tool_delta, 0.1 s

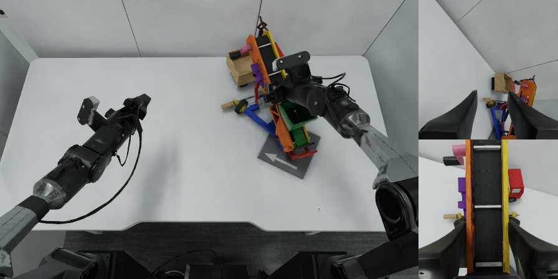R 175 675 455, -24 72 66, 94 -1 35, 54. L -174 619 364, 32 44 84, 55 -81 22, 41. Camera 847, -2 92 40, 100 2 0

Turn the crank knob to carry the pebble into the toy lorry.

R500500500500500500459 L482517536490496495499
